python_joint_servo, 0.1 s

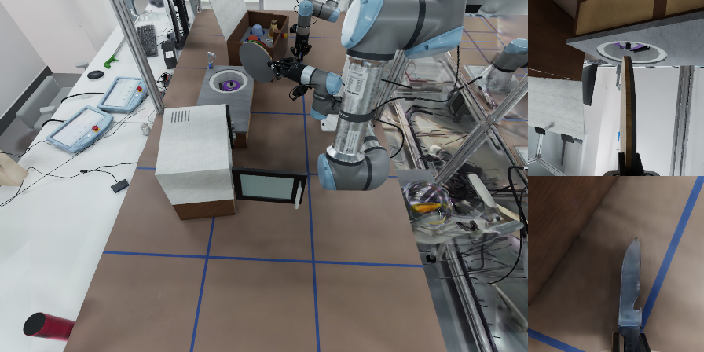R joints 17 -111 119 -55 102 143, 216 -452 43, 0 0 -100, -93 -38 0, 22. L joints -6 -116 -103 -175 -39 163, 389 40 325, 82 -57 -8, 56 82 -12, 10. Camera 380 1125 1014, 2 -57 -82, -100 -4 0
right.servo_j([0.305, -1.941, 2.085, -0.968, 1.773, 2.504])
right.gripper.move(0.022)
left.servo_j([-0.112, -2.016, -1.797, -3.060, -0.684, 2.840])
left.gripper.move(0.010)

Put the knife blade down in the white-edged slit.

right.servo_j([0.287, -1.944, 2.035, -0.912, 1.760, 2.384])
right.gripper.move(0.000)
left.servo_j([-0.112, -2.100, -1.683, -3.123, -0.789, 3.471])
left.gripper.move(0.000)
